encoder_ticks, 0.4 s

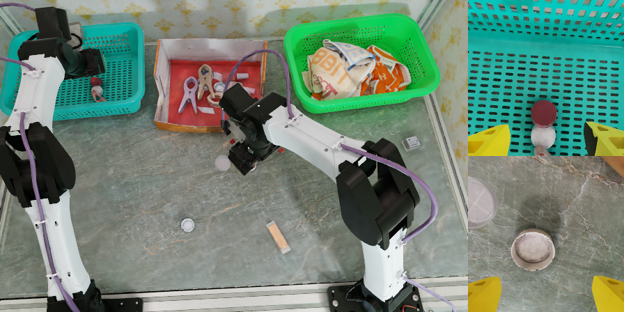R joints 36 119 92 -57 3 -2, 342 -65 56, 11 2 -99, 62 -79 5, 66. L joints 9 144 134 -48 0 -4, 608 360 92, 53 6 -85, 16 -99 3, 53. Camera 1 -2 858, 39 -1 -92, -6 -100 -1
2453,3405,3097,1396,2084,2023,66,2149,3685,3570,1503,2045,1998,53

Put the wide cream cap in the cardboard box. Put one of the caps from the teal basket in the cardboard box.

2453,3364,3064,1424,2055,2005,67,2149,3685,3567,1506,2047,1999,54
